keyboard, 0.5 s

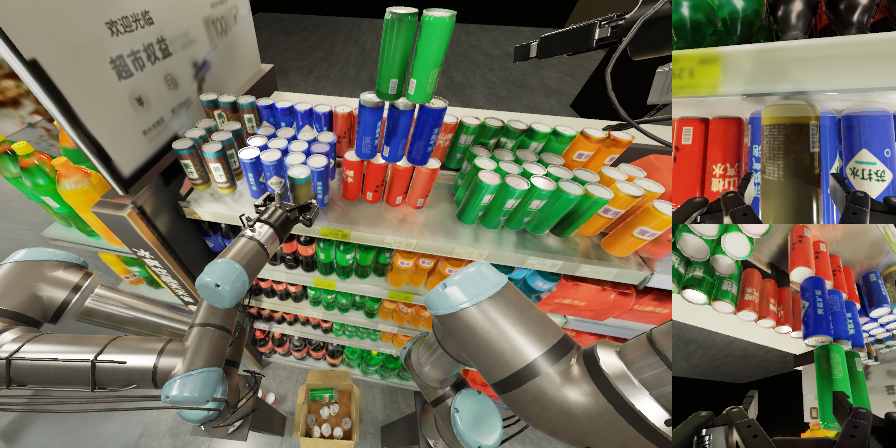R 307 108 461, -45 44 78, -86 0 -50, 73. L -83 426 482, 32 16 93, -95 0 32, 73. Camera 502, 1 75 67, 100 -2 0

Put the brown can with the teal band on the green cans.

R> x1 L> f7 w1 i1 x40
